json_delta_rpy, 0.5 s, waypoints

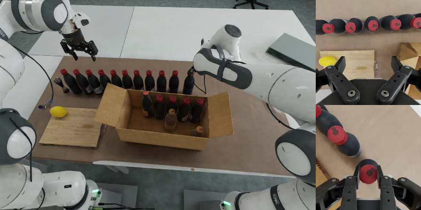R 628 -140 206, 25 28 -93, 75 -66 1, 32. L 556 399 333, -1 1 -100, -2 -100 -1, 87. Camera -7 -3 871, 52 5 -85, 7 -100 -1

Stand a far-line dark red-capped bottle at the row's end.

{"right": {"position": {"x": 5.7, "y": 18.0, "z": -7.2}, "rotation": {"roll": 2.5, "pitch": -1.2, "yaw": 0.2}, "grip": 0.00}, "left": {"position": {"x": 0.2, "y": 0.0, "z": 0.0}, "rotation": {"roll": -0.1, "pitch": 0.0, "yaw": 0.0}}}
